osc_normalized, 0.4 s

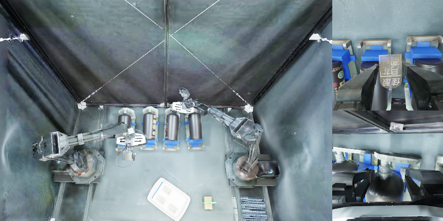R 332 -52 118, 17 51 -85, 9 -86 -50, 48. L 97 161 183, -2 -12 -99, -1 99 -12, 35. Camera -227 -1 1260, 45 0 -89, 2 -100 1

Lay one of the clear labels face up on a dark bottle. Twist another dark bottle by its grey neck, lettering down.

[-0.001, 0.001, 0.007, 0.000, 0.000, 0.000, -0.57, 0.521, 0.439, 0.016, 0.111, 0.016, -0.011, -0.02]
